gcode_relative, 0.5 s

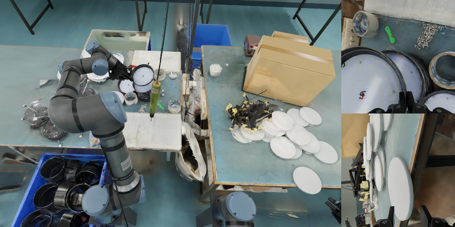R 61 -838 37, 84 40 -35, -32 -15 -94, 38. L 712 264 204, 13 -50 -86, -23 83 -52, 8. Camera -128 8 1072, 56 0 -83, 3 -100 3

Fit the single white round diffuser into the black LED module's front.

T1 G91 G1 X17.9 Y9.2 Z-25.2 A6.9 B-14.2 C-1.2 S38.5
T2 G91 G1 X-39.4 Y-94.7 Z-9.2 A5.1 B8.1 C-6.0 S0.1
